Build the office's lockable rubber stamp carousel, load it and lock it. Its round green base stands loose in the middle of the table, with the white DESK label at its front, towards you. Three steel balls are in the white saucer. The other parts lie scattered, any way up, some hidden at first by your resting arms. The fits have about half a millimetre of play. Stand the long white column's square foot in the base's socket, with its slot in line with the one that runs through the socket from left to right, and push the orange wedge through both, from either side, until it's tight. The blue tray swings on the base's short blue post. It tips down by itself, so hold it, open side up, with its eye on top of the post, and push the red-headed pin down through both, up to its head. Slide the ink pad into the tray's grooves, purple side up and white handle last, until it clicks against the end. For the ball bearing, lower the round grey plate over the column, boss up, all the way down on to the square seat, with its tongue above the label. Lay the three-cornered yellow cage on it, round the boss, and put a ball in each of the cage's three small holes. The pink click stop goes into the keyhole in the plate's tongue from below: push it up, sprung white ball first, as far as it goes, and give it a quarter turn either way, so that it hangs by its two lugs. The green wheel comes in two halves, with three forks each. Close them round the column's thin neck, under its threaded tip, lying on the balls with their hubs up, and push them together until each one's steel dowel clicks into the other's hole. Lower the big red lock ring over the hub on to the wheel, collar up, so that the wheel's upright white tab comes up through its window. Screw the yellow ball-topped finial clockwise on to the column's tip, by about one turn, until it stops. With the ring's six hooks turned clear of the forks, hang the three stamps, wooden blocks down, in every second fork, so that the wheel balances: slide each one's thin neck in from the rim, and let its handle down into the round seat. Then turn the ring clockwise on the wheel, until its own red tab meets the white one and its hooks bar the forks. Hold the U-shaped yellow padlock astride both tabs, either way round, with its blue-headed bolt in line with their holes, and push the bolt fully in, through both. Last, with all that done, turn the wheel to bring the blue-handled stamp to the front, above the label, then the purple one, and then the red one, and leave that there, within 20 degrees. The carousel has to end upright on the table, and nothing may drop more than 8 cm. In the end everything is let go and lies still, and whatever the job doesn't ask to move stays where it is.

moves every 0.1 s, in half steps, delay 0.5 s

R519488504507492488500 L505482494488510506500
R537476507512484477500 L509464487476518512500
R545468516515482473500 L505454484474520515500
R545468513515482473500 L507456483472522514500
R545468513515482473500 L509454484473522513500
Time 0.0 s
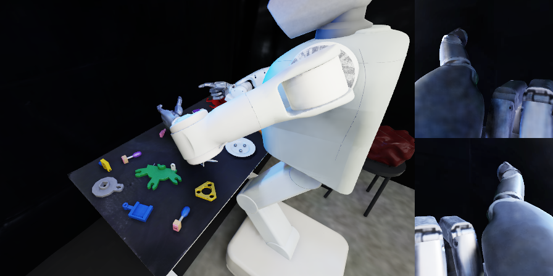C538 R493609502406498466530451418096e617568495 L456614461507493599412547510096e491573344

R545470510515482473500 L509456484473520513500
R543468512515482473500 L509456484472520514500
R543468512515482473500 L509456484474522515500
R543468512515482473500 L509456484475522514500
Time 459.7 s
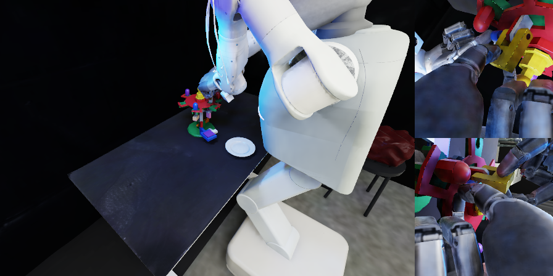C538 R505605476497557418558434452000e594525492 L503598465508579561401499514011e516498388

R496500492
R496498492
R498498496
R498498496
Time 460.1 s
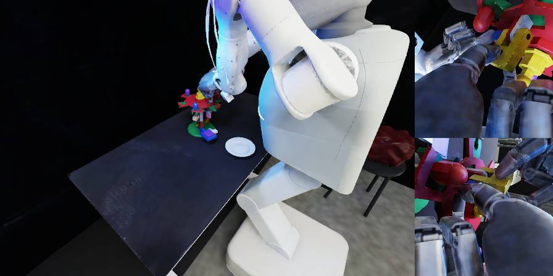C538 R504605474497557418558434452000e594525492 L503598465508579561401499514011e516498388

R498498496
R498498496
R498498496
hold
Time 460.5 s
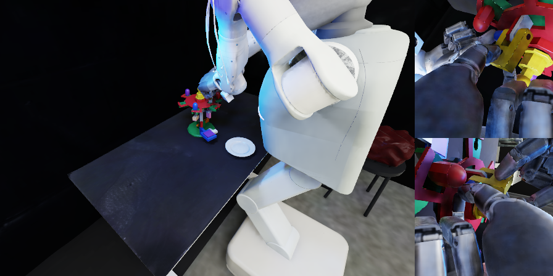C538 R504605474497558418558434452000e594525492 L503598465507579561401499514011e516498388

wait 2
R500498500
R500498503
R499498504
R500498507
R500500507
R502500507
hold
R499500504
R501500506
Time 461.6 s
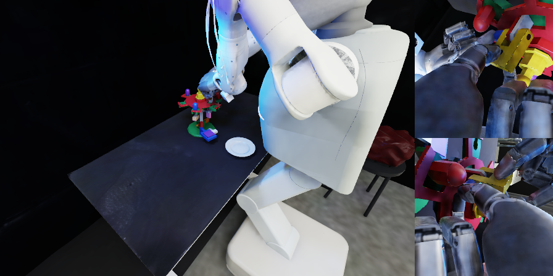C538 R504605474497557418558434452000e594525492 L503598465508579561401499514011e516498388

R502500507
R501498508
R500498507
R501500506499502502500
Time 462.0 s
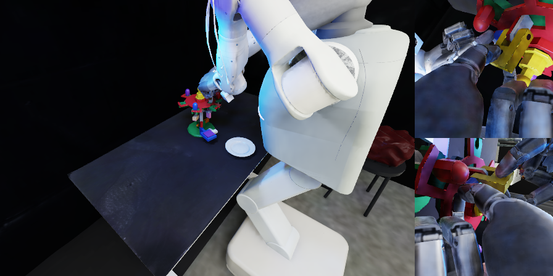C538 R504605475497557418558434452000e595525492 L503598465508579561401499514011e516498388

R502500504
R501500506
R500500507
R500500507
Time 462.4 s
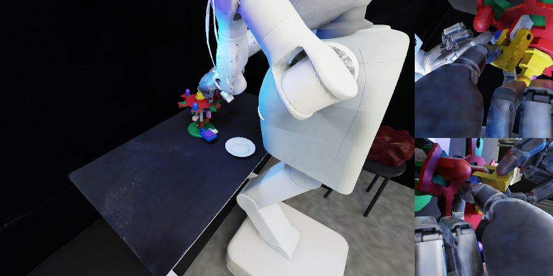C538 R505605477497557418558434452000e595525492 L503598465508579561401499514011e516498388

R500500507
R502500507
R502500507
R499500504
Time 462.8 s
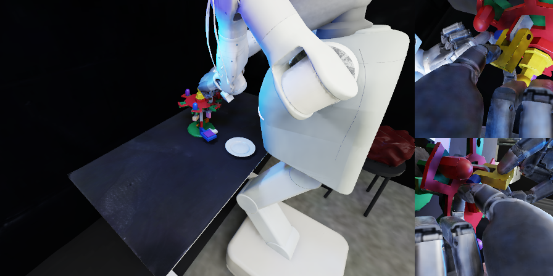C538 R505605478496557418558434452000e595525493 L503598465508579561401499514011e516498388

hold
hold
hold
hold
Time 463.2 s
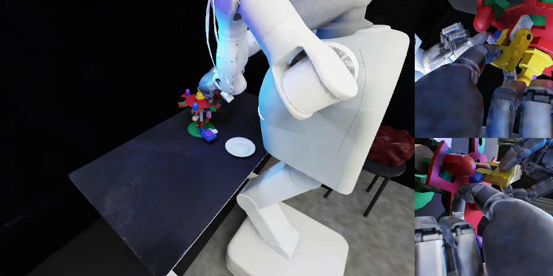C538 R506605479496557418558434452000e596526493 L503598465508579561401499514011e516498388

R500492510 L501500498500500500514
R501486518 L503500500
R501484523 L503500500500500500496
R502484524 L504500498
R502484524 L504500498498500499508
R501484523 L504500498497500500511
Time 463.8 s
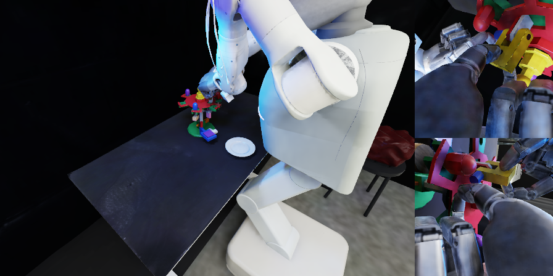C538 R506604480496557418558434452000e596526493 L503598465508579561401499514011e516498388

R501492513 L507500498497500500509
L512500497497500500505e501498498
L516498495e504496498
L516496495497500500500
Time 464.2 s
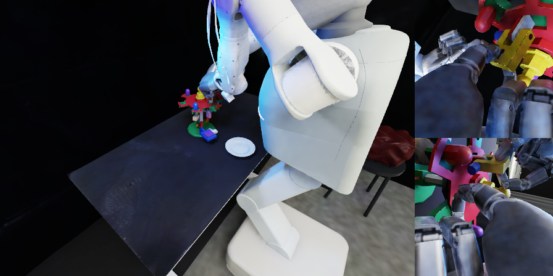C538 R506601485496557418558434452000e596525493 L504598465508579561401499514013e517497388

L510498497
L504494498
L501488498
L501486498
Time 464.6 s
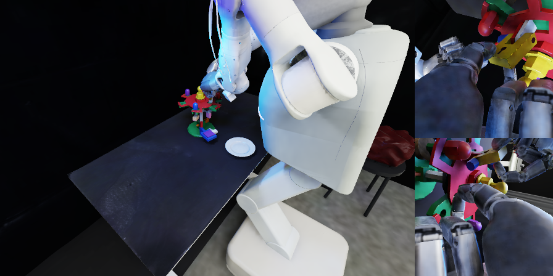C538 R506600487496557418558434452000e596525493 L506598465508580560401499514021e518496388

L501488498e491494486
L501488498e488496486
L500492497
L501492498
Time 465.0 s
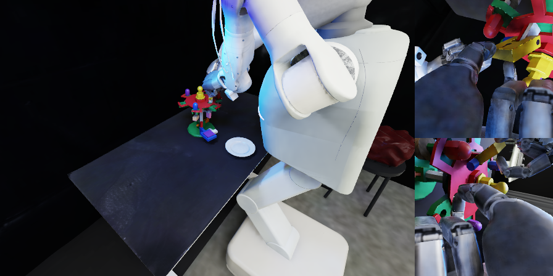C538 R506600487496557418558434452000e596525493 L507596464508580559401499515021e520495388

L501492498
L500492500
L500492500
L501494498e487500488
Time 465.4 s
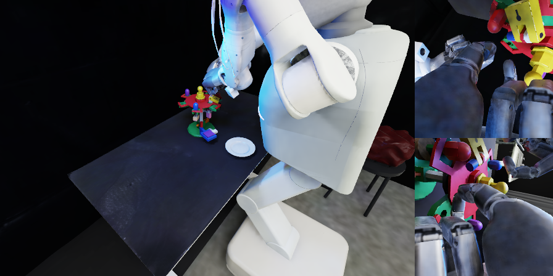C538 R506600487496557418558434452000e596525493 L508594464508580559401499514021e519493386

L501494498e484502488
L498494499
L498492499
L501494498
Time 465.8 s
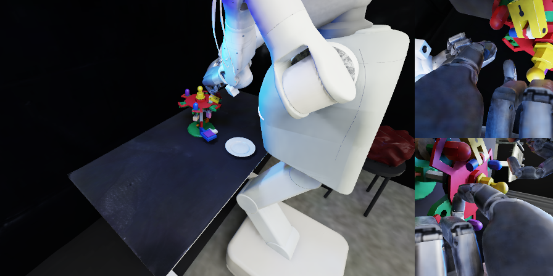C538 R506600487496557418558434452000e596525493 L508592464508580559401499515021e519492385

L501494498
L500494500
L500492500e488502489
L501494498e484504488
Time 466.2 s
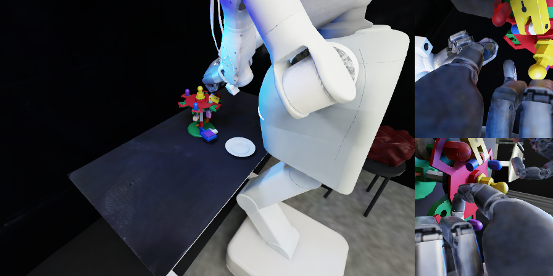C538 R506600487496557418558434452000e596525493 L508590464508580559401499514021e518492383

hold
hold
hold
hold
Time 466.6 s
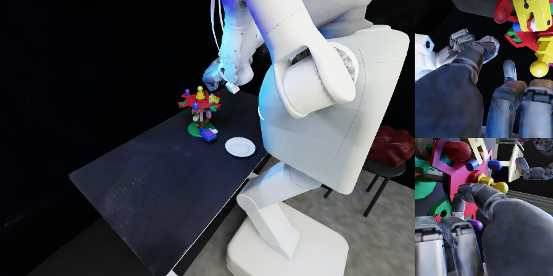C538 R506600487496557418558434452000e596525493 L508589464508581559401499515021e518491382

R502504504504508501500
R504508508509516504500
R506506509509516504500
R506506509508514503500
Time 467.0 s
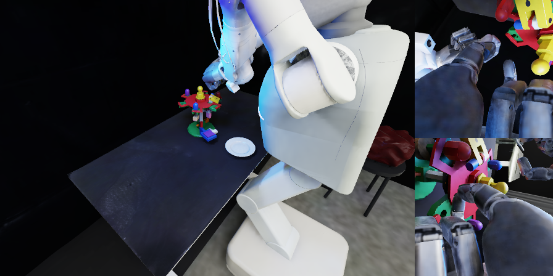C538 R506600487496557418558434452000e597525493 L508588464508580559401499514021e516491381

R504506508506514502500
R504506505506514502500
R504506505506512502500
R502506507506510502500
R504504505506510502500
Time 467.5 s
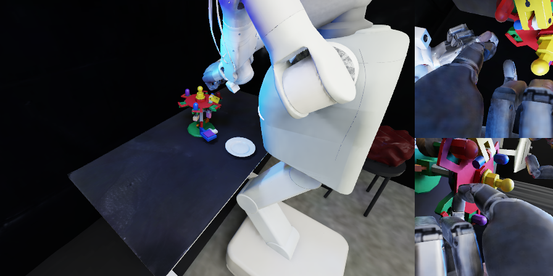C538 R507601488487561422554438443000e601523494 L508588464508580559401499514021e516491381

R504504505504510501500
R501504506504510501500
R502504504506510502500
R502502504504508501500
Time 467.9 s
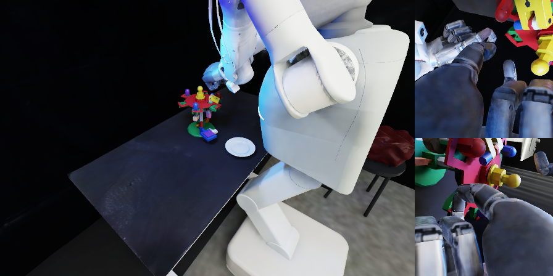C538 R508603489479564426550442435000e604521495 L508588464508580559401499514021e516491381

R502502504504506501500
R502504504503508502500
R504506505504510501500
R504506505504510501500
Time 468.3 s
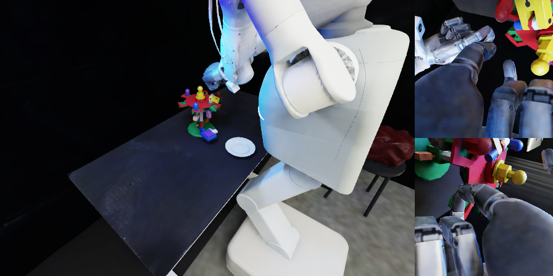C538 R508604490473567431545445430000e606520495 L508588464508580559401499514021e516491381

R504504505506510502500
R502504504504508501500
hold
hold
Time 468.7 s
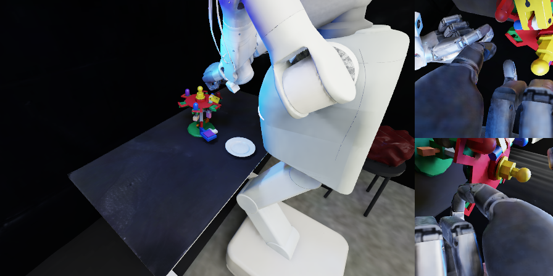C538 R509605491469569435542448425000e608520495 L508588464508580559401499514021e516491381

hold
hold
R495508496501504506500
R489518492503506510500
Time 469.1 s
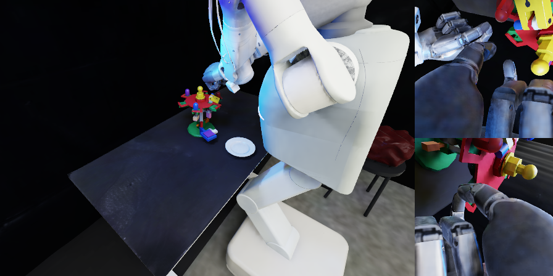C538 R509606492465571439538451421000e609519496 L508588464508580559401499514021e516491381

R488524489503506510500
R492518491502504507500
R490516493502502507500
R485518494505500511500
R486518495503500510500
R483510503501490506500
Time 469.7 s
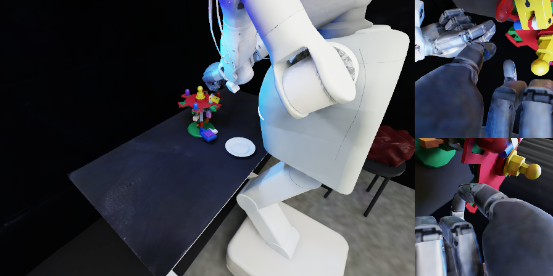C538 R508608491459570441537454420000e608521496 L508588464508580559401499514021e516491381

R479502512500478500500
R484500508500484500500
R484500505500490500500
R478500509500488500500
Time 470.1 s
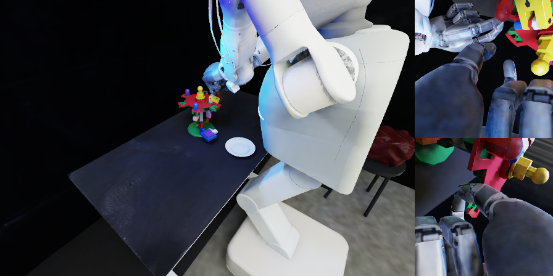C538 R505612489454568443539458418000e606524496 L508588464508580559401499514021e516491381

R476500509500488500500
R486502505500492500500
R483500503500494500500
R476500505500492500500
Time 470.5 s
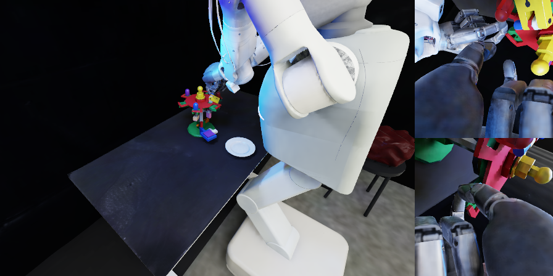C538 R502613491459568439547458422000e603527496 L508588464508580559401499514021e516491381

R472500504500490500500
R473502503500490500500
R473500500500492500500
R473500500500492500500
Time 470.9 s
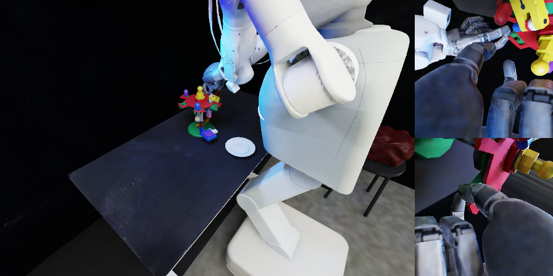C538 R498613493463568436552458426000e598529495 L508588464508580559401499514021e516491381

R472500497500492500500
R474502495500492500500
R474502495500492500500
R484502495
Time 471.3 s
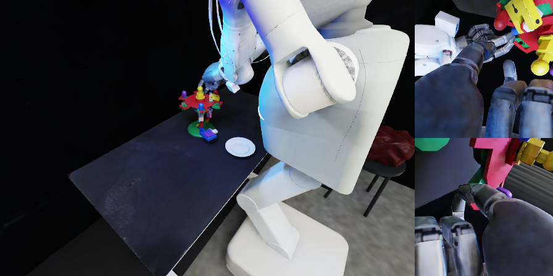C538 R492613494467568434557458429000e592532493 L508588464508580559401499514021e516491381

R485500494500496500500
R482500494
R482500494500496500500
R485500494
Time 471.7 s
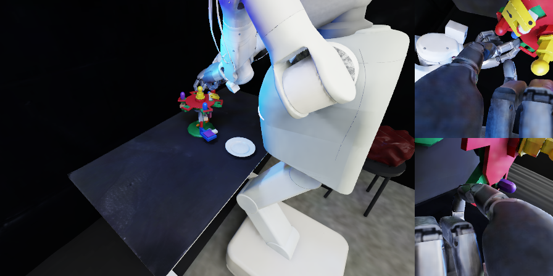C538 R486613495471568433561459432000e587536490 L508588464508580559401499514021e516491381

R486500495
R488500493500498500500
R489500495
R489500495
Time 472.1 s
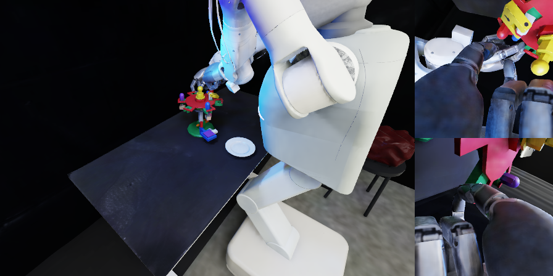C538 R483613494472568432562459434000e583538488 L508588464508580559401499514021e516491381

R489500495500498500500
R492500494
R492500494
R494500495498498499500
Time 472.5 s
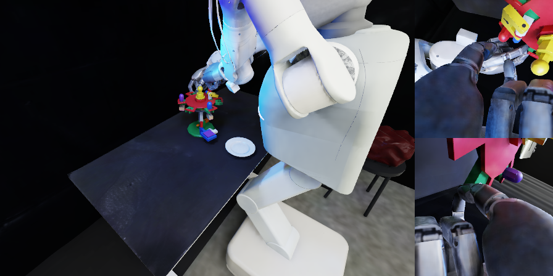C538 R480613493473568432563459434000e580540486 L508588464508580559401499514021e516491381

R494500495
R494500495
R494500495
R494500495500498500500
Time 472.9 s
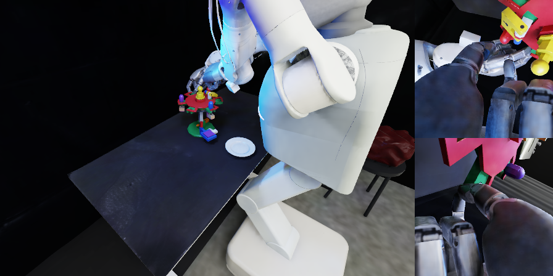C538 R478613492474568432564459435000e579542484 L508588464508580559401499514021e516491381

R494500495
R494500495
R494500495
R494500495
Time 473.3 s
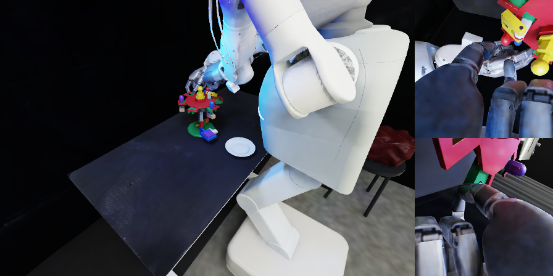C538 R477613491475568431564459435000e577543483 L508588464508580559401499514021e516491381

R494500495500498500500
R497500498
hold
hold
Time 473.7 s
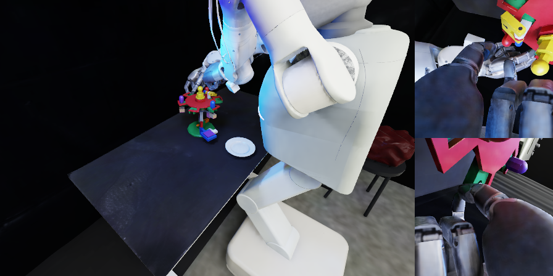C538 R475613491475568431565459436000e576544482 L508588464508580559401499514021e516491381

hold
R512500504500512500500
R522500511500526500500
R519496514500524500500
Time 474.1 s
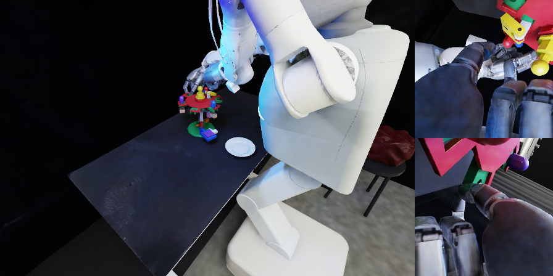C538 R474613490475568431565459436000e576544482 L508588464508580559401499514021e516491381

R522480524500516500500
R529466538500514500500
R535446526503512510500
R542432501507508518500
R546418481509504524500
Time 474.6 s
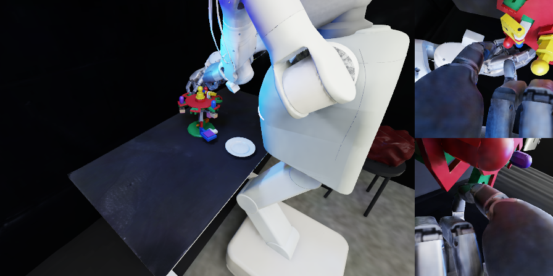C538 R477613491468568434558459430000e580539486 L508588464508580559401499514021e516491381

R545408469512502531500
R546406464514502532500
R547408463512502531500
R547408463512502531500
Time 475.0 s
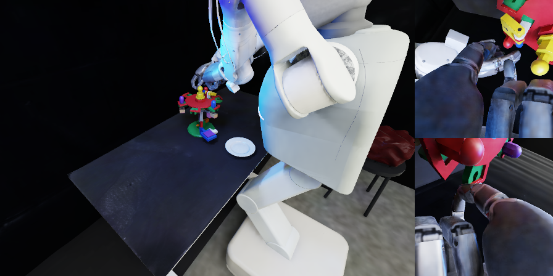C538 R484605495460567438553462424000e590530491 L508588464508580559401499514021e516491381

R547408463512502531500
R527446480506502519500
R506486499
hold
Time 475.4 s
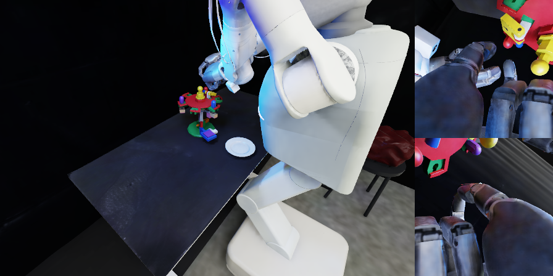C538 R494586487445562445558481421000e608519495 L508588464508580559401499514021e516491381

hold
hold
L492496504e495502496
L475486511507504500500e481506486
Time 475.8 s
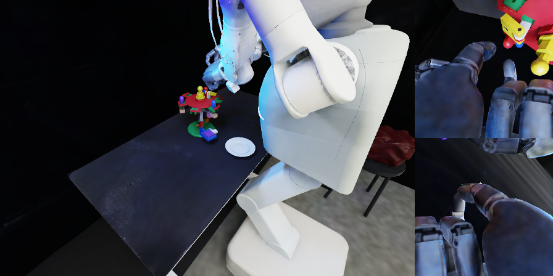C538 R501572481434555449559496419000e621515495 L508588464508580559401499514021e516491380

L448474517515508503500e462512470
L422466515521510505500e446520455
L399464506522512507500e435528440
L378472487520512510500e432538428
L365488461517512515500e431548418
L362510431513512517500e436556408
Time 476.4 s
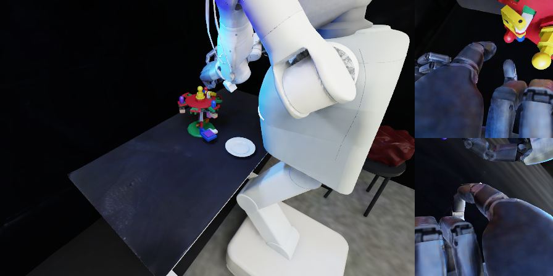C538 R501572482434555449559496419000e621515495 L504586466508578562401497517021e513492378

L365536403507510518500e445562403
L379560381499508514500e456566401
L402580363493510512500e469564403
L425592356487510511500e482562410
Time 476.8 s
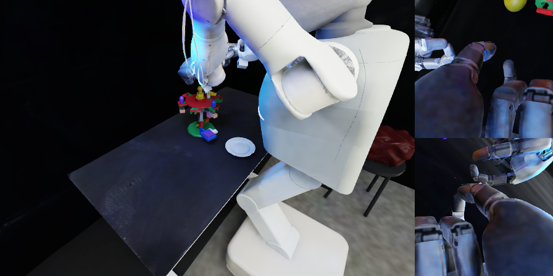C538 R501572482434555449559496419000e621515495 L481580465510569572404487525021e500499365

L448596361485508507500e492556420
L469586376485506504500e498546434
L485568402487506501500e502534450
L493540442493504500500e501520471
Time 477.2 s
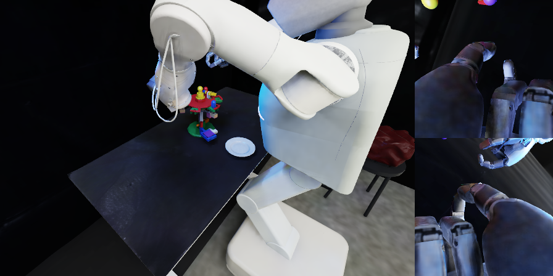C538 R501572482434555449559496419000e621515495 L454588444507567573409474533021e490512345

L498516479e501508488
L501502496
hold
hold
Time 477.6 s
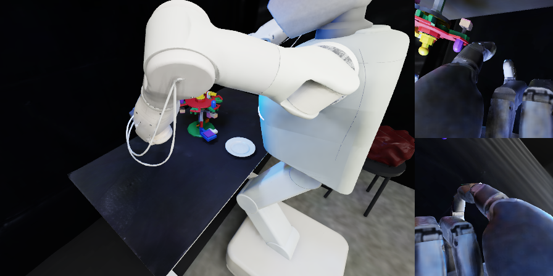C538 R501572482434555449559496419000e621515495 L445607416508575565413473542021e487522330

hold
hold
R501504496e500502500
R499512487500496500500e499512504
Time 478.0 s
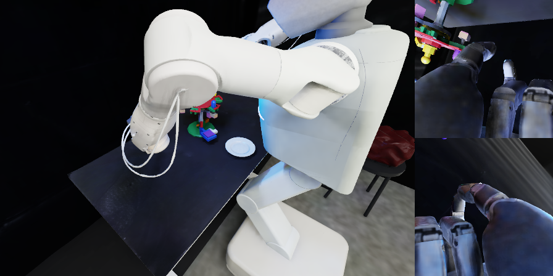C538 R501572482434555449559496419000e621515496 L444610411509577564414474543021e488524326

R502524474498494499500e498526509
R503536465497492498500e498538513
R505542456496490499500e499550514
R508548452494490501500e501558516
R511550451493492502500e505566514
R514548453493494502500e512572511
R516546457495496504500e517576507
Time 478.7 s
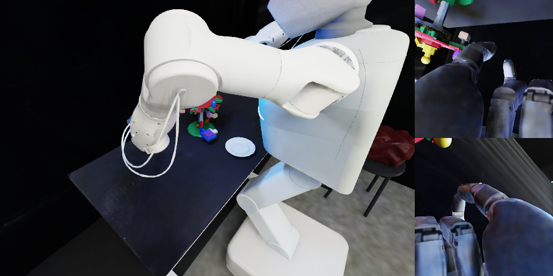C538 R501576478436555446562495421000e621519497 L444610411509577564414474543021e488524326

R520544465496498505500e523578502
R523544475496500505500e531576498
R525542483499502504500e535572493
R529538491499506504500e540564490
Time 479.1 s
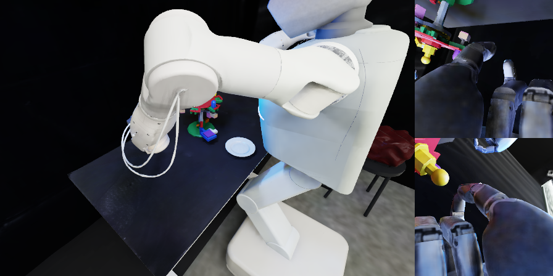C538 R503585467439552440567493426000e622532500 L444610411509577564414474543021e488524326

R531538498502508504500e542558486
R532536506505508504500e545550483
R533534512506508502500e545542483
R534532515507510500500e543534482
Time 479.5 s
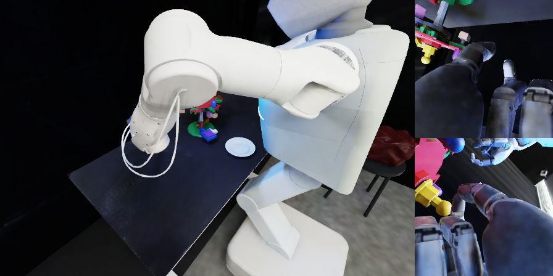C538 R507594460438548438568495427000e627548500 L444610411509577564414474543021e488524326

R532528514506510499500e537526483
R528526513506508499500e533518485
R523520512506506499500e527514487
R518514509506504499500e520508490
